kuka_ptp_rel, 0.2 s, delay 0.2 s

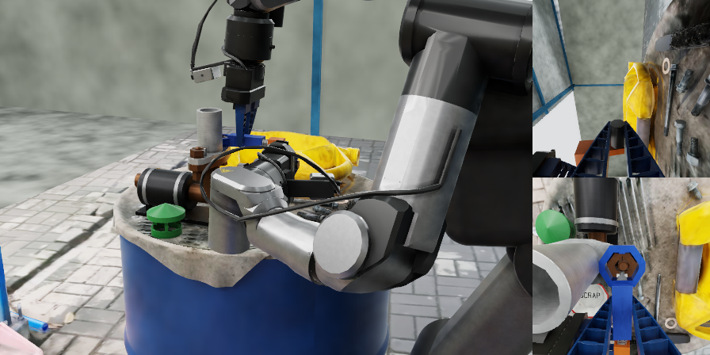R joints -117 -42 100 -81 68 -71 142, 432 -46 152, 9 3 -100, 14 -99 -1, 22. L joints -17 22 -18 -93 -69 -63 87, 332 -58 110, 5 -100 -1, -1 1 -100, 15. Camera -121 973 430, 42 -86 -29, -90 -44 0

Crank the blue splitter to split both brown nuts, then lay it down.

R: GRIP(0.0)
L: PTP_REL {A1 0.05, A2 0.06, A3 -0.05, A4 -0.06, A5 0.07, A6 0.06, A7 0.02}
L: GRIP(0.0)
